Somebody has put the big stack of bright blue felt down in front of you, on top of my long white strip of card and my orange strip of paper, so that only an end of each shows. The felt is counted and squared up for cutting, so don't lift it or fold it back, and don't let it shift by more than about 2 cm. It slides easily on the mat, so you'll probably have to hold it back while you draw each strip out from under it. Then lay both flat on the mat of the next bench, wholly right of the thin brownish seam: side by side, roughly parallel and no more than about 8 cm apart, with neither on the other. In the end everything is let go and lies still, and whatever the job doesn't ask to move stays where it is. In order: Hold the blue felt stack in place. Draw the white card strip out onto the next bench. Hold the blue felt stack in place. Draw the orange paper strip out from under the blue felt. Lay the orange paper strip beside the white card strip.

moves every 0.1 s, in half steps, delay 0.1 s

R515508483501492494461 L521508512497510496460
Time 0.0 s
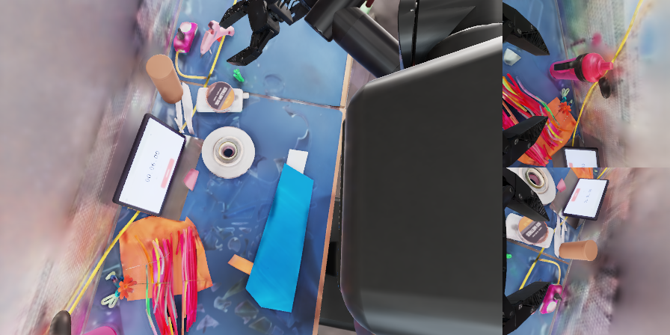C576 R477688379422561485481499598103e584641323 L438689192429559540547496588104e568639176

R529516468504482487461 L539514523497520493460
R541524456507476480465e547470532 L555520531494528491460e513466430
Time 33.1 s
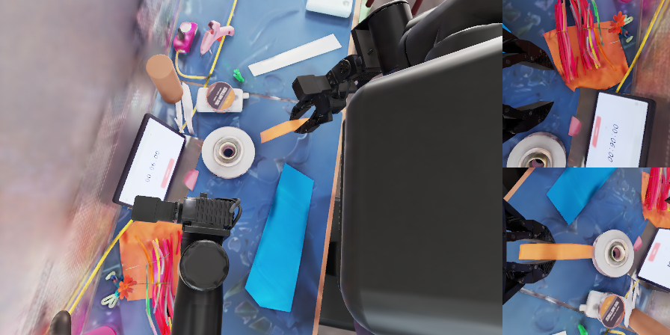C576 R530714337459590485467500594030e617596346 L465706268479598503511500599059e483626182

R524504573503498495500 Le478478504
R526506573503498495500 L496496499
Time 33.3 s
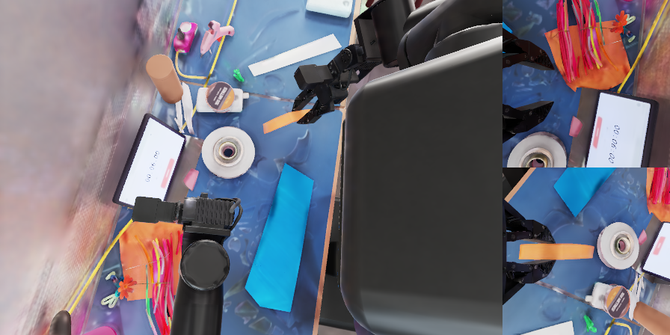C576 R532715344460591486467500594030e617594347 L466706268480598502510500599059e482625182

R524506573503498495500
R526508573
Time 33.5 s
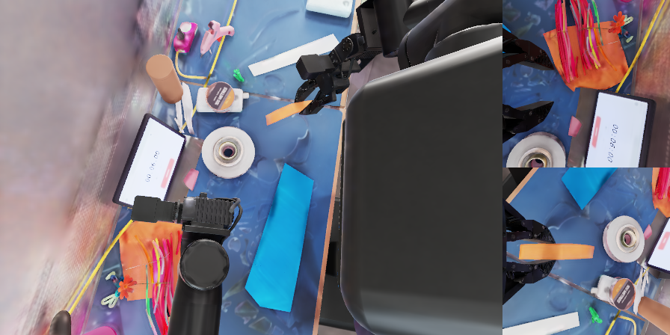C576 R534715351461591486466500594030e617593349 L465706268479598502510500599059e481624182

R524510573503500493500
R524512573503500493500 Le479478506
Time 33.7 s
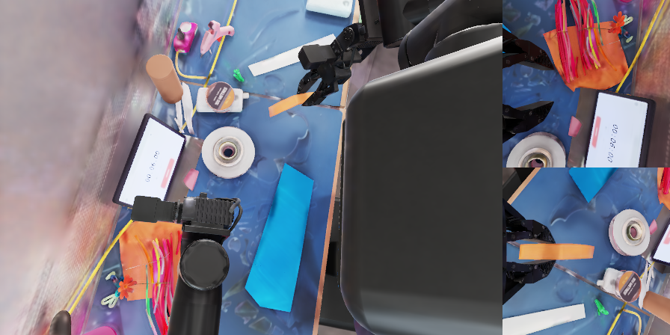C576 R536716358463592487466500594030e616593350 L465706268479598502510500599059e481623182

R519510572503498493500e490508510 Le477476506
R519510572503500493500e489510508 L494498499
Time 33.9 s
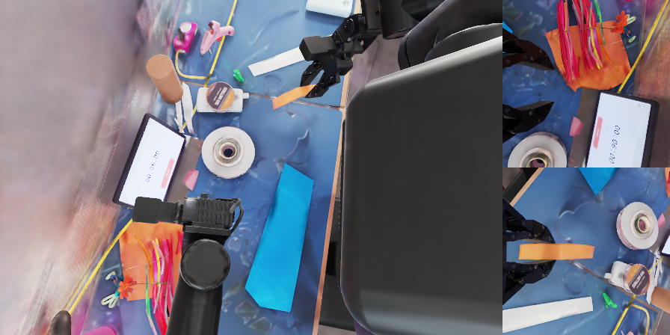C576 R539717365466593487465500594030e615593352 L466706268480598502510500600059e479622183

R516510572503500495500
R518510574503500495500
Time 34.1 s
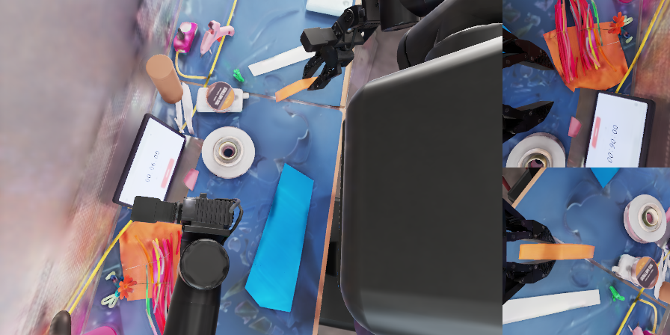C576 R541718372468594487465501594030e613594353 L465706268479598502510500599059e478621183

R518512574505500493500
R517514568505500493500 Le481478508
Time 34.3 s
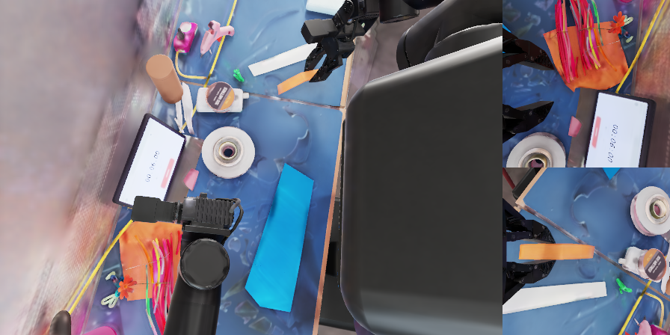C576 R543719379470595488465500594030e611595355 L465706268479598502510500599059e478621183

R508508541 Le479476508
R512514532501500496500 L494496501
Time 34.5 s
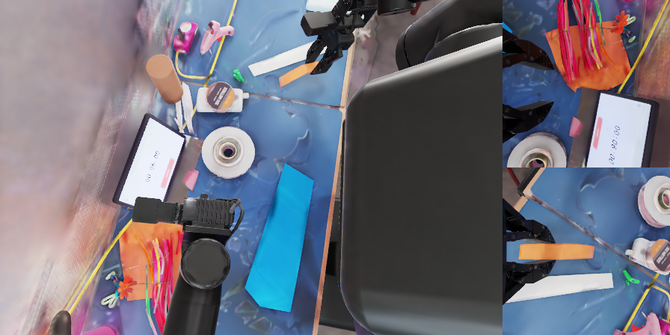C576 R544720385471595490465500594030e609595356 L466706268480598502510500600059e477619183

R514520530
R511516526501500496500
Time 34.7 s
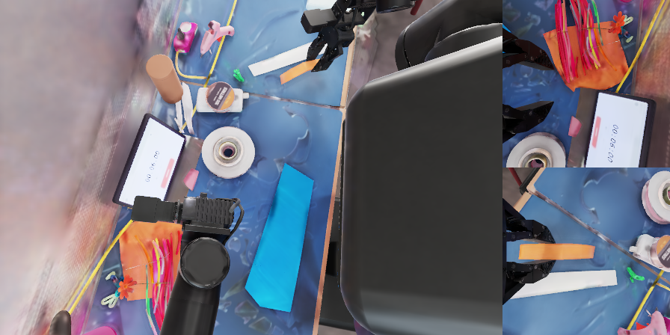C576 R545722388472596490465500594030e608596357 L465706268479598502510500599059e476618184

R509518517
R506522511501498496500 Le483478507
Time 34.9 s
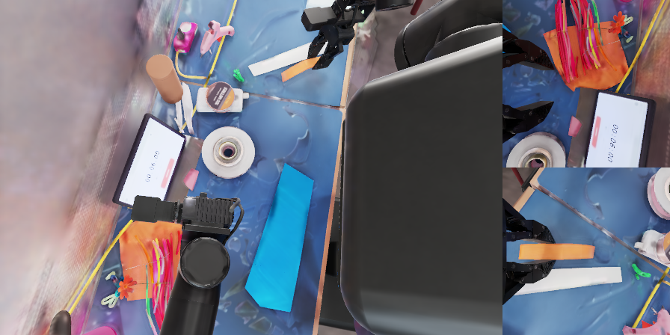C576 R546723390473596490465500594030e606597358 L465706268479598502510500599059e476618184

R508522509 Le481476510
R503516506502500498500 L496496499
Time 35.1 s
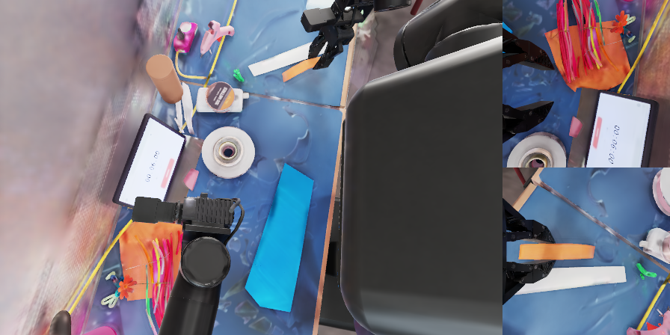C576 R547726392475596490465500594030e605598359 L466706268480598502510500600059e475617184

R505516503
R505514503502500498500
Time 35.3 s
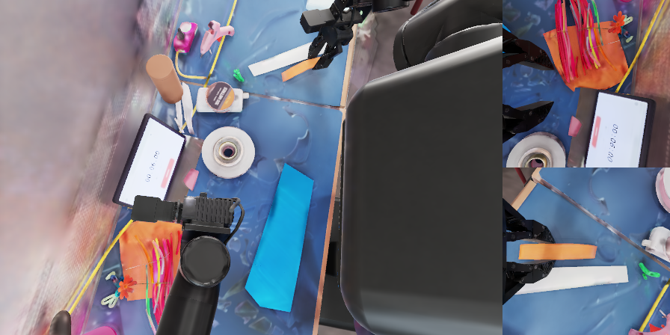C576 R547727392475596491465500594030e604599359 L465706268479598502511500599059e474616185

R505512503
R504512501 Le485480509
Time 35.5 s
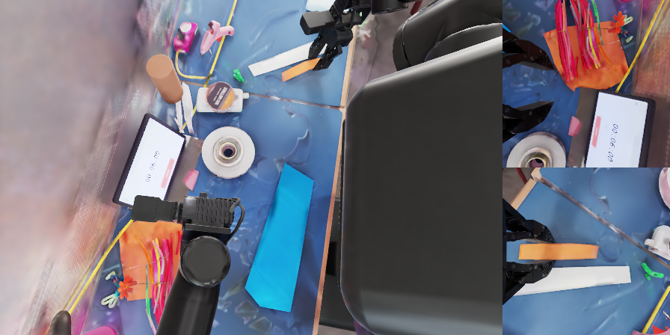C576 R548728392476597491465500594030e604600359 L465706268479598502510500599059e474615185

R505512503502500498500 Le485478509
R504510501 L496498501
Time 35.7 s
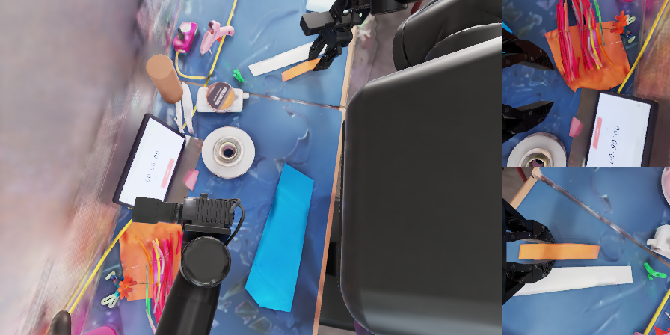C576 R548729393476597491465500594030e603601359 L466706268480598502510500600059e473614185

R502506502
R502504502
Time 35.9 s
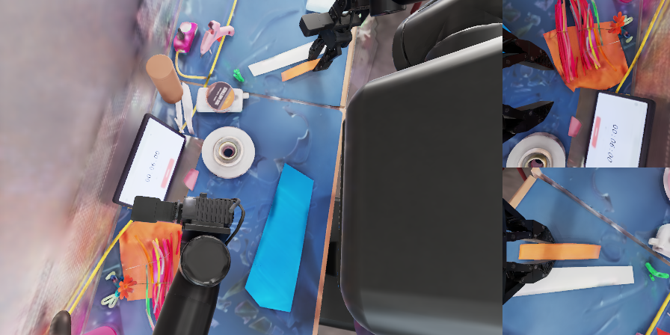C576 R548730393477597492465500594030e603601359 L465706268479598502510500599059e472613186

hold
hold
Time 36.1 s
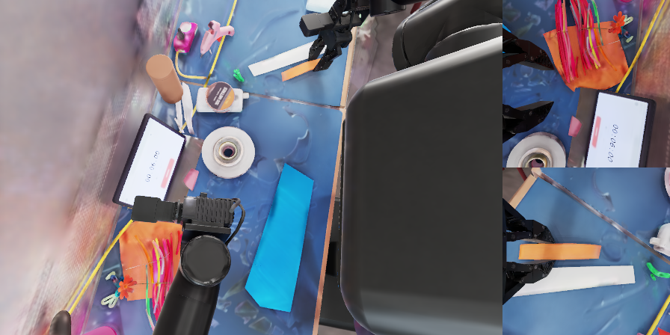C576 R548730393477597492465500594030e603602359 L465706268479598502510500599059e472613186

hold
hold
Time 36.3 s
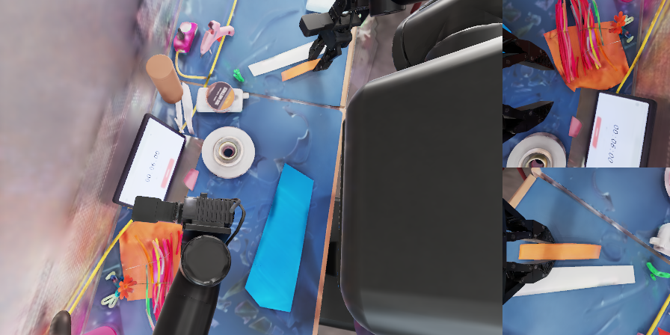C576 R548730393477597492465500594030e603602359 L465706268480598502510500599059e472613186

hold
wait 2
R500500500500500498518
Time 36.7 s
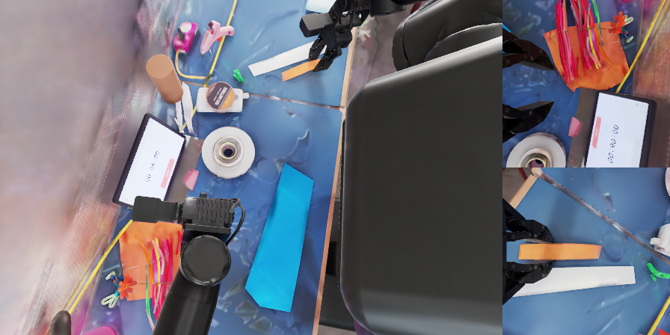C576 R548730393477597492465500594030e603602359 L465706268480598502510500599059e472613186

R500498500500500498518
R500476498500500500514
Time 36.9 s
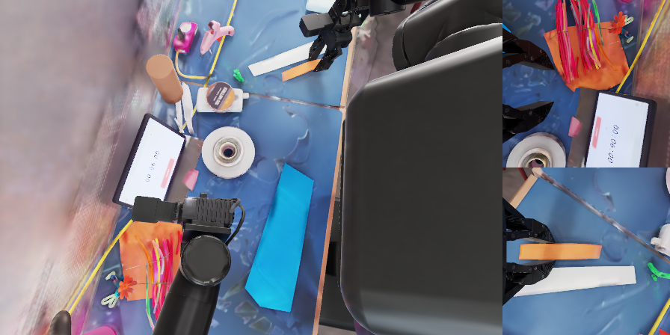C576 R548730393478597492465500594038e603601359 L465706268480598502510500599059e472613186

R502456498500500500505
R504440501
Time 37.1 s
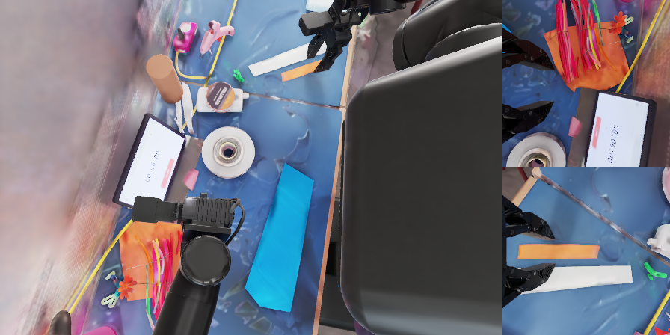C576 R547727393477597492465499594046e604599359 L465706268480598502510500599059e472613186

R506434499
R506448499
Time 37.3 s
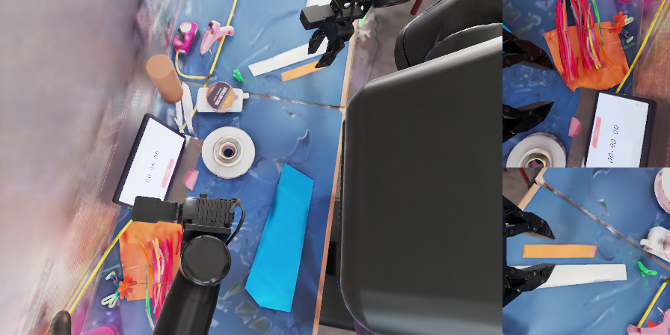C576 R547721393477597492464499593047e606595359 L465706268480598502510500599059e472613186

R508466500
R508484499
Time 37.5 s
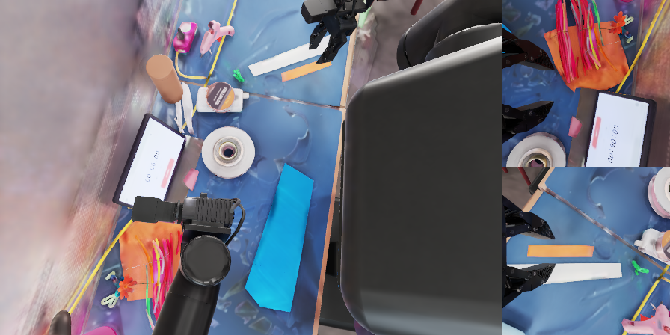C576 R547717393477597492464499593047e608592359 L465706268480598502510500599059e472613186

R506496499
R506500499
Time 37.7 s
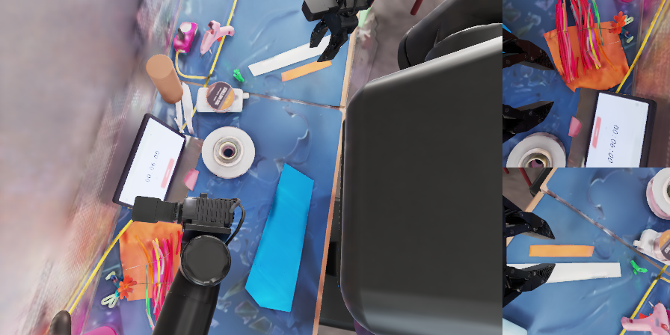C576 R548715393477597492464499593047e609591359 L465706268480598502510500599059e472613186

hold
hold
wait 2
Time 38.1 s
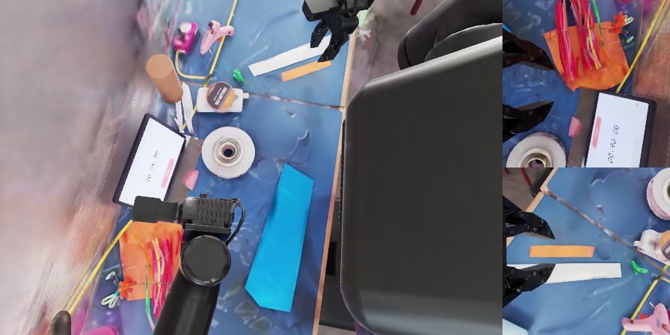C576 R548715393477597492464499593047e609591359 L465706268480598502510500599059e472613186

hold
hold
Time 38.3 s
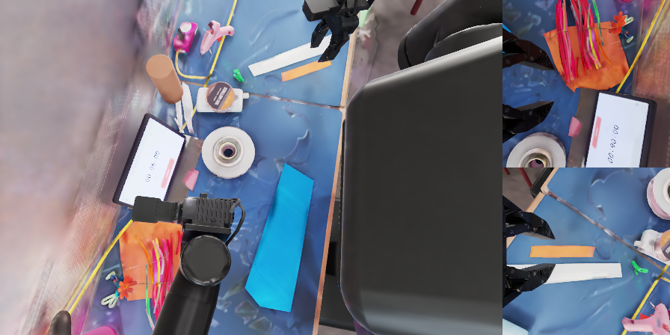C576 R548715393478597492465500593047e609591359 L465706268480598502510500599059e472613186

hold
hold
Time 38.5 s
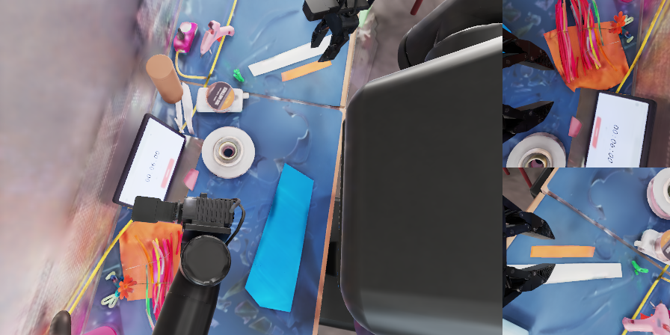C576 R548715393478597492465500594047e609591359 L465706268480598502510500599059e472613186

hold
hold
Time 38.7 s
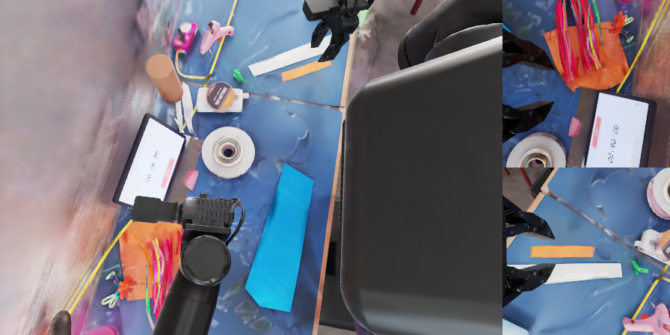C576 R548715393478597492465500594047e609591359 L465706268480598502510500599059e472613186

hold
hold
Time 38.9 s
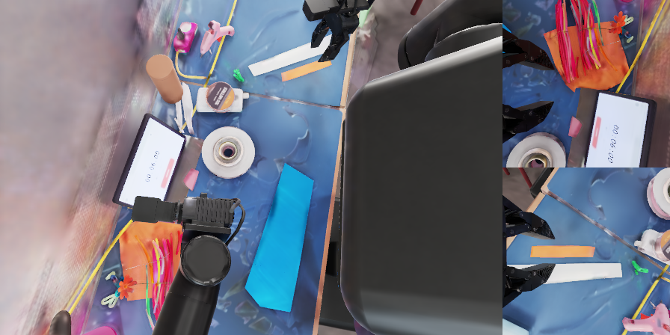C576 R548715393478597492465500594047e609591359 L465706268480598502510500599059e472613186

hold
hold
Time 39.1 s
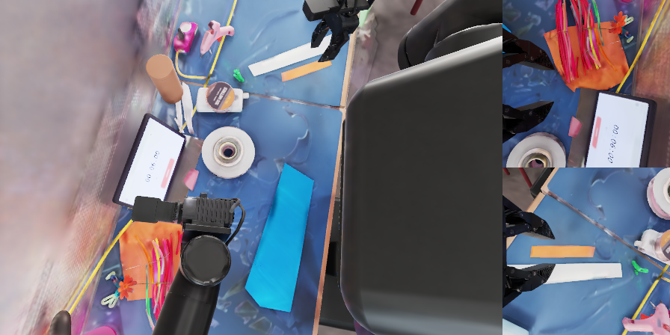C576 R548715393478597492465500594047e609591359 L465706268480598502510500599059e472613186

hold
hold
